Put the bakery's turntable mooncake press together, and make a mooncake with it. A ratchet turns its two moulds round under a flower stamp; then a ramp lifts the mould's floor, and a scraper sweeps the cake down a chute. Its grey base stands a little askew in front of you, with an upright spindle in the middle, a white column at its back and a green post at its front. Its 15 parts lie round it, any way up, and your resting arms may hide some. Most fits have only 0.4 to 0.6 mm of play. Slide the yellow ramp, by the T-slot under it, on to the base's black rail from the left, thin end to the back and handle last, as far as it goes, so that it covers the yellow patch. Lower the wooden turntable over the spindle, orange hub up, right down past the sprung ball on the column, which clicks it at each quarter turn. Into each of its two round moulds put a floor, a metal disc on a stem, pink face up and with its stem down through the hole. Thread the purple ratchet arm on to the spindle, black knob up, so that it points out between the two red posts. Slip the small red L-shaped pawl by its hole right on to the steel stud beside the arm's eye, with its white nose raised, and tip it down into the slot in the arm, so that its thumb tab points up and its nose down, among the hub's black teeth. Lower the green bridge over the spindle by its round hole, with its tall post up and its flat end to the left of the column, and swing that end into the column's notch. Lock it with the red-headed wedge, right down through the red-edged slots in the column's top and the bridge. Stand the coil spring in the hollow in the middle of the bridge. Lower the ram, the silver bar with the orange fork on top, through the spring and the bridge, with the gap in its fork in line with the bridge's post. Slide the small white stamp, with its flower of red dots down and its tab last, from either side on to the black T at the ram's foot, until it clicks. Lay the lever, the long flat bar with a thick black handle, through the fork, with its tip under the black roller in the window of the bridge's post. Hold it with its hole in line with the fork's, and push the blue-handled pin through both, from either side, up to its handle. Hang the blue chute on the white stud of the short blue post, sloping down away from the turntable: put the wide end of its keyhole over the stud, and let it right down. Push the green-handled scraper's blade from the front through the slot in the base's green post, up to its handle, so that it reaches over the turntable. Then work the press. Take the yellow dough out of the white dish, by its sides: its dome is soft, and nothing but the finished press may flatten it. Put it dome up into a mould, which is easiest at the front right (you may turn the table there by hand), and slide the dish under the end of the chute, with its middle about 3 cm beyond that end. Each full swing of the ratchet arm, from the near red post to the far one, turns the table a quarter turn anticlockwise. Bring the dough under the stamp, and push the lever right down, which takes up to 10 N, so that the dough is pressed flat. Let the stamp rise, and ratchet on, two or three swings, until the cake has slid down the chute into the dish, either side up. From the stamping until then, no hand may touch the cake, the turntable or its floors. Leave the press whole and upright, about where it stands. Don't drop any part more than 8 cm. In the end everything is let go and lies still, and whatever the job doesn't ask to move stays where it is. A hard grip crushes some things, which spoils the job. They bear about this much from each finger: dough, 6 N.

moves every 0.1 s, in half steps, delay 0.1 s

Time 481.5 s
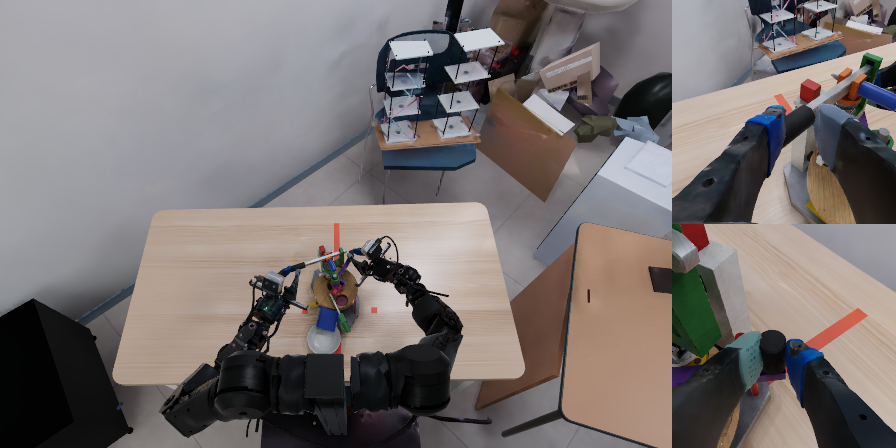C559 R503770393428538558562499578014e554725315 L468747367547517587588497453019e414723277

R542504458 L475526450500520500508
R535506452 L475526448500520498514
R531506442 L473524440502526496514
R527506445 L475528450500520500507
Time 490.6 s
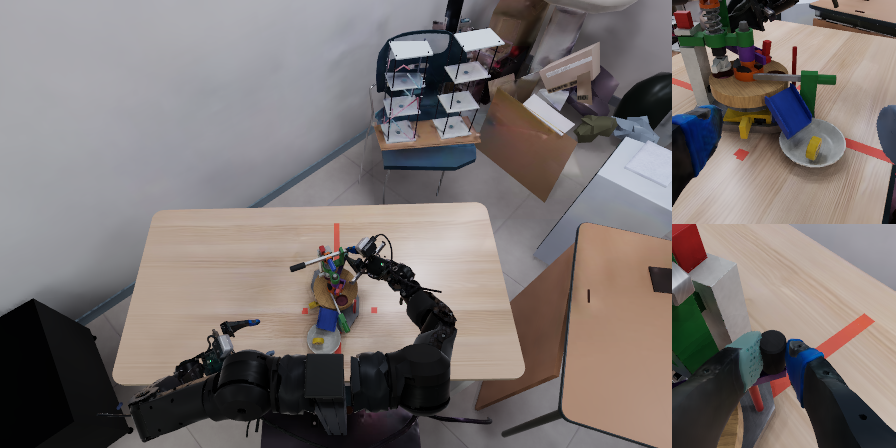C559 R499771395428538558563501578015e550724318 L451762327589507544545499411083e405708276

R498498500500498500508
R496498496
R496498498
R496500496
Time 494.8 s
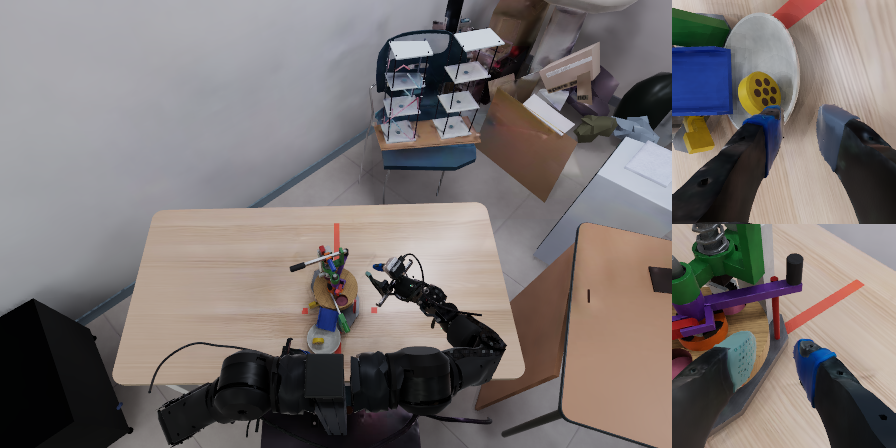C559 R516765376428539558562500578025e572718301 L472797324564565541476567430017e413722274

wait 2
L512510505
L520516509
L519514511
L511512511
L509512511
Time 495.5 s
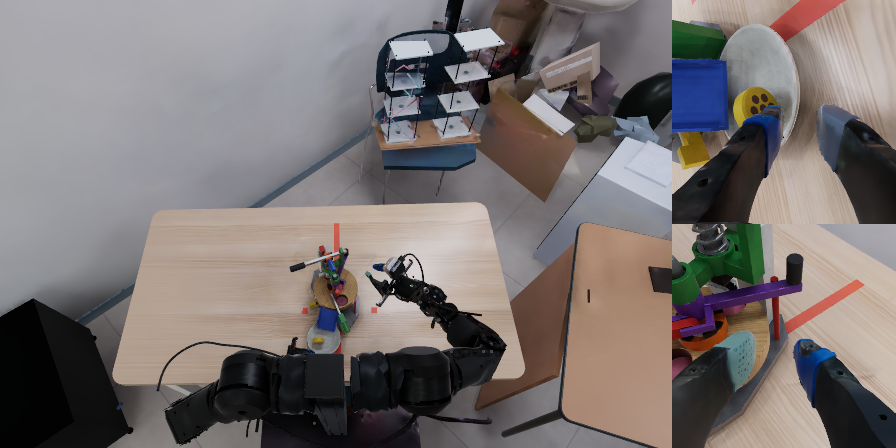C559 R516765376428539558562500578025e572718301 L475799325564565540476567430017e416725274

L510512509
L508508506
L508508506
L508510506
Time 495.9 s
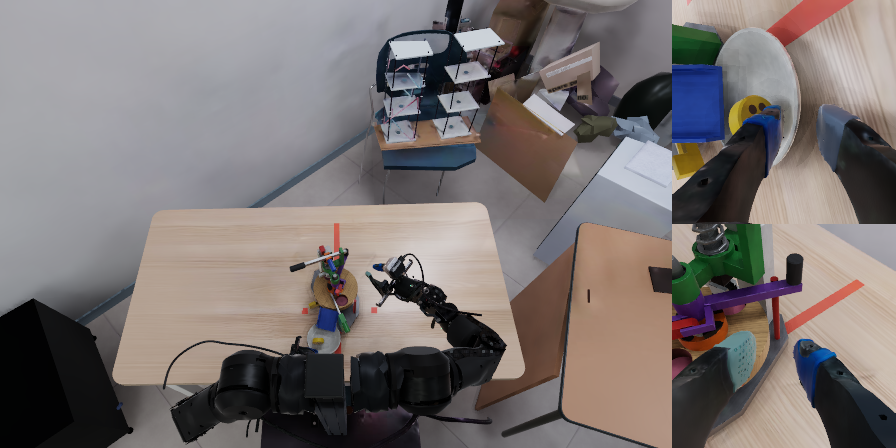C559 R516765376428539558562500578025e572718301 L477801326564565540476567430017e418727275

L508508506
L504504504
L502502504
L502502502500500500483
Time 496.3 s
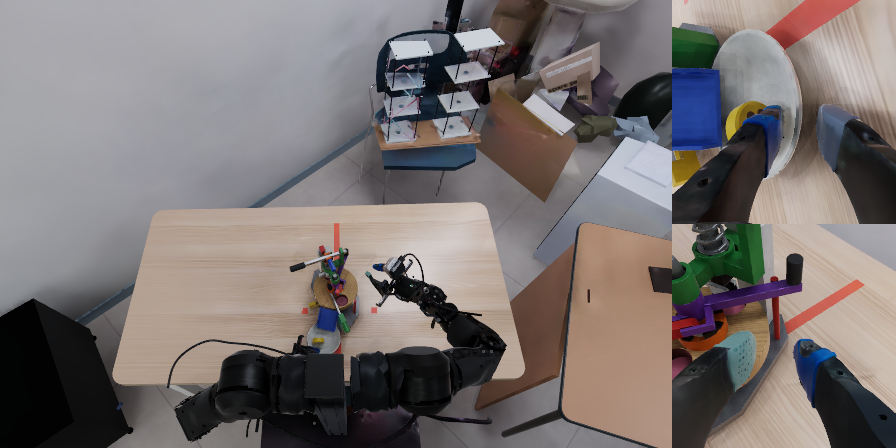C559 R516765376428539558563500578025e572718301 L478803327564565541476567430017e419728276

L502500500500500500483
L500500500500500500495
hold
hold
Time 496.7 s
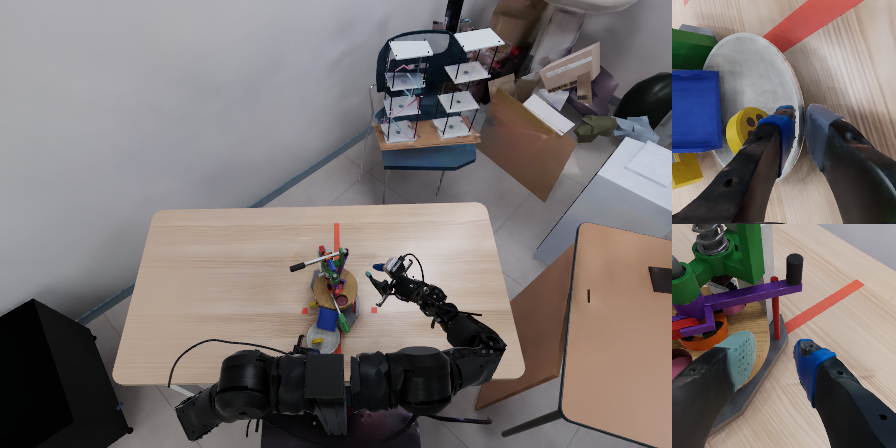C559 R516765376428539558563500578025e572718301 L479803327564565540476567430005e420729276

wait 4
L495500488
L489500477
L488498473494500500496
L487496477490500501496
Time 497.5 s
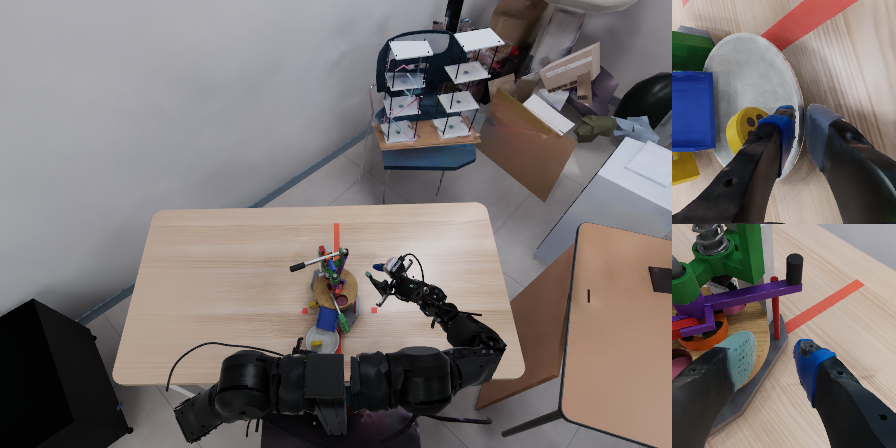C559 R516765376428539558563500578025e572718301 L478803325564565540476567430005e419728275

L489490489484500501496
L494486498478500499496
L498486506476500499496
L497484512478500501496
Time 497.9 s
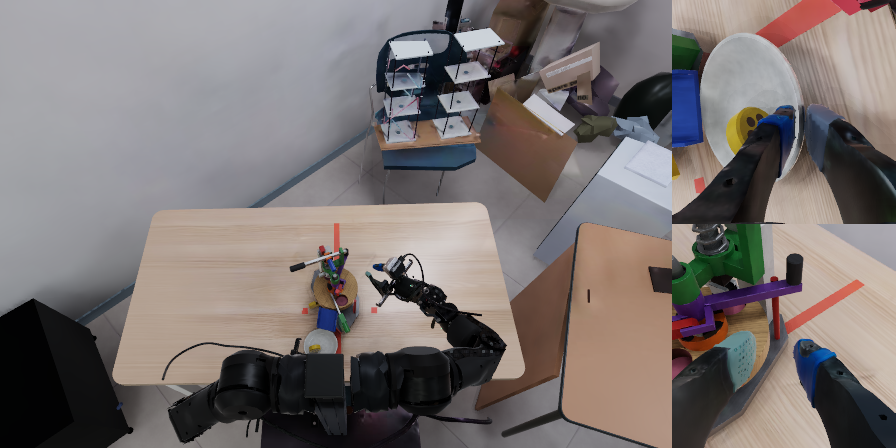C559 R516765376428539558563500578025e572718301 L477802322565570531476557421005e417726275

L497484512478500501496
L497484514478500499496
L495486514478500499496
L495486514480500499496
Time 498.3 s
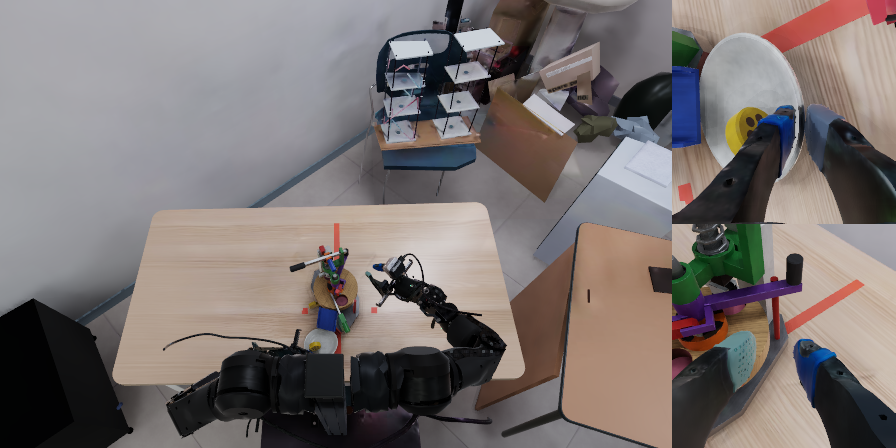C559 R516765376428539558563500578025e572718301 L477799323565574518476543413005e416725278

L495486514478500501496
L495488514478500501496
L497492512488500499496
L497496510
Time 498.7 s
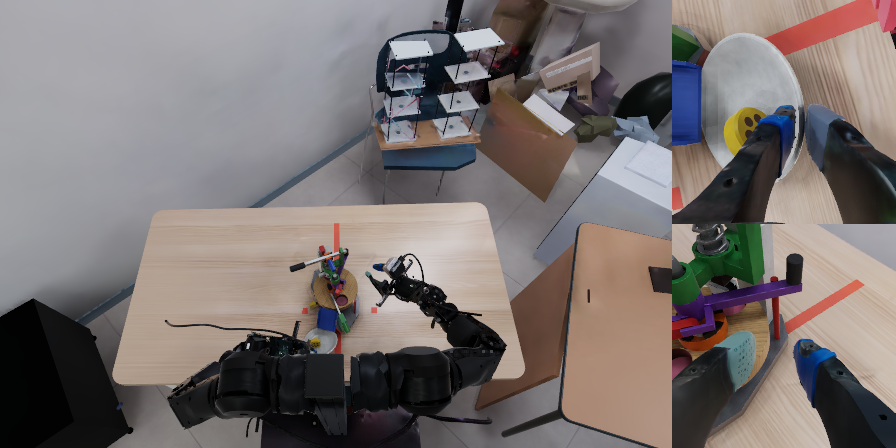C559 R516765376428539558563500578025e572718301 L477797324566575507476529407005e416726282

L500498506
L500498506
L500498506
L500498506
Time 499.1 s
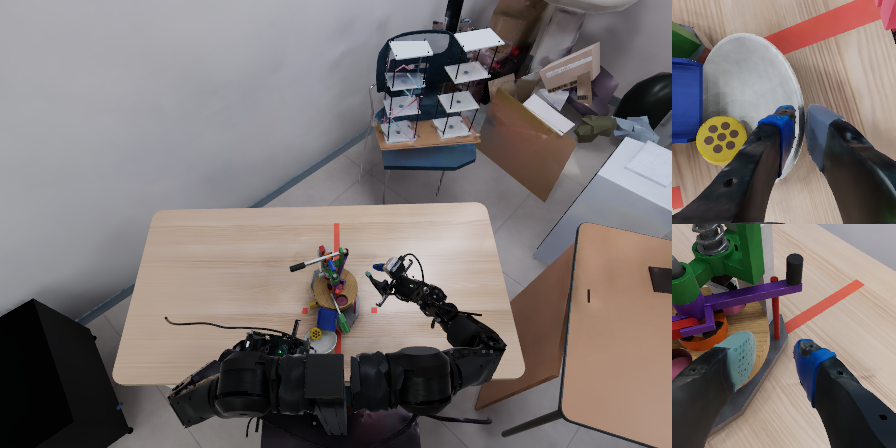C559 R516765376428539558563500578025e572718301 L476797324566575506476528407005e416726282

L500498504
hold
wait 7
L500506498512498501496
L500510494522498501496
